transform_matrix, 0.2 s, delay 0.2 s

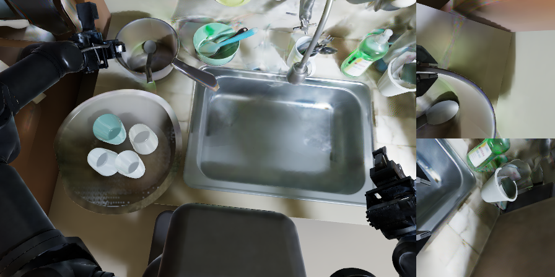R 331 -436 289, 69 -37 -62, -63 -73 -26, 54. L 641 375 179, 61 -12 -78, 10 -97 23, 7. Camera 138 31 985, 27 2 -96, 12 -99 2
right matrix: 0.353 -0.629 0.693 0.331 -0.571 -0.732 -0.373 -0.436 0.741 -0.264 -0.618 0.289; gripper: 0.054
left matrix: 0.785 0.097 0.612 0.641 0.216 -0.969 -0.123 0.375 0.581 0.229 -0.781 0.179; gripper: 0.007

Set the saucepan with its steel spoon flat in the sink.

right matrix: 0.353 -0.629 0.692 0.331 -0.572 -0.731 -0.373 -0.436 0.740 -0.265 -0.618 0.289
left matrix: 0.770 0.097 0.631 0.648 0.226 -0.966 -0.128 0.374 0.597 0.241 -0.765 0.216; gripper: 0.000
